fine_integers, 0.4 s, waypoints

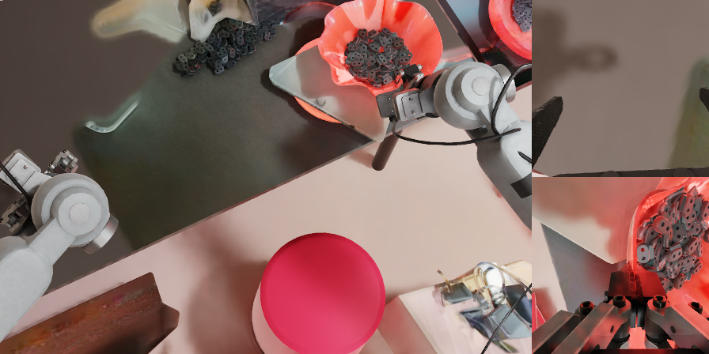R 577 -336 93, 52 0 -85, 85 10 52, 4. L 531 328 146, 45 36 -82, 62 -78 0, 100. Camera 105 35 1200, 31 -8 -95, -25 -97 0
57745,-33610,9309,18045,19985,5052,409,53068,32829,14556,-26640,-9269,-8407,10040

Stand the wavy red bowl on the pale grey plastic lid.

57111,-26063,10423,17774,19837,5348,0,53077,32843,14576,-26641,-9270,-8408,10040
